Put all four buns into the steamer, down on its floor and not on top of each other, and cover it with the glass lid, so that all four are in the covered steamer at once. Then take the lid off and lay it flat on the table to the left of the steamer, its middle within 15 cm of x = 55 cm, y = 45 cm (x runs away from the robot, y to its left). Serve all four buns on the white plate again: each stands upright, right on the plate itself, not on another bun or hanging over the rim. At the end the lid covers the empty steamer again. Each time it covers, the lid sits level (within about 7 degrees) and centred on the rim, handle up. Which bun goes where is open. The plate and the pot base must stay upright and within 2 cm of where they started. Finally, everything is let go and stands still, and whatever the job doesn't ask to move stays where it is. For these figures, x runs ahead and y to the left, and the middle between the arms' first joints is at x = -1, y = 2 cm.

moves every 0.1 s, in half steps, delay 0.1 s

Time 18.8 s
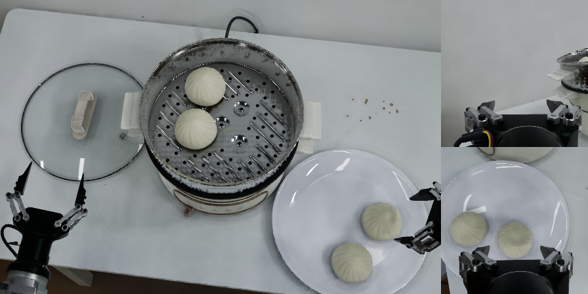C567 R584768324463591519544500590089e619632252 L427738341513507599596526486090e418712180

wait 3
R492522505
R485542512
R477560508
R473568509
R478554502
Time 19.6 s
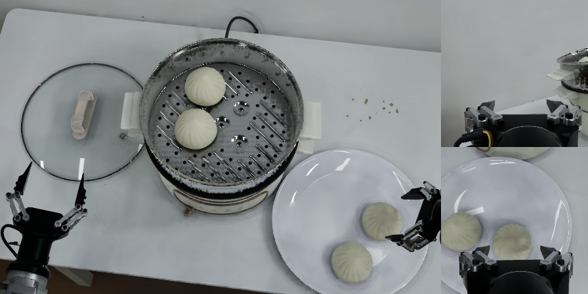C567 R581776327463591520545499589089e617636258 L427738341513507599596526486090e418712180

R484538500
R494516501
R496506498e502510498
Re503508494
hold
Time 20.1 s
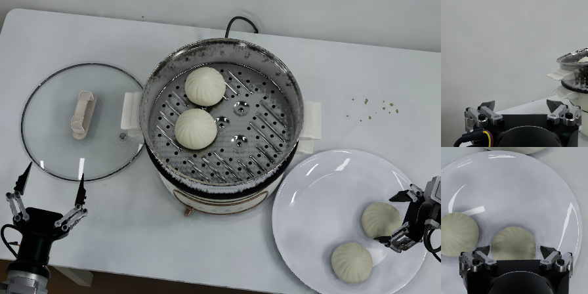C567 R578782328463591519544499590089e615640263 L427738341513507599596526486090e418712180

R504502496
R502502496
hold
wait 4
R500500500500500500475
R500500500500500500475
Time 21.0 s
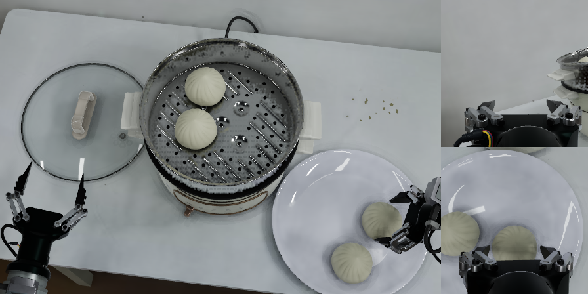C567 R578782327463591519544500590086e615641262 L427738341513507599596526486090e418712180

R500498500500500500482
R500500500500500500494
hold
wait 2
R500476502500500500506
R500454502
